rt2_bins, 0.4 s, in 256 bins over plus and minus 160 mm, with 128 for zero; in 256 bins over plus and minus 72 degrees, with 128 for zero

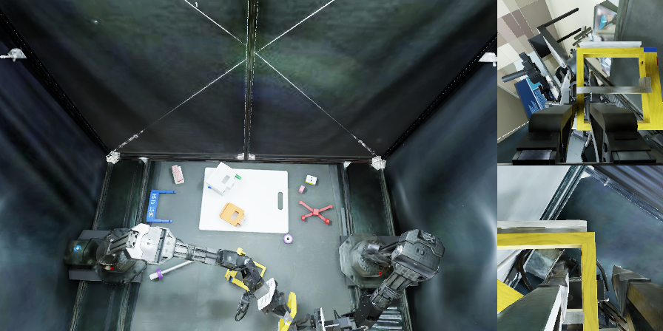R -240 -154 147, -18 94 -29, -54 16 83, 26. L -199 -145 173, -69 -64 -33, 54 -16 -83, 9. Camera -177 10 1254, 42 -2 -91, 2 -100 3

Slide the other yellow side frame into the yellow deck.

0 127 137 125 127 127 128 169 128 128 128 128 128 128 255
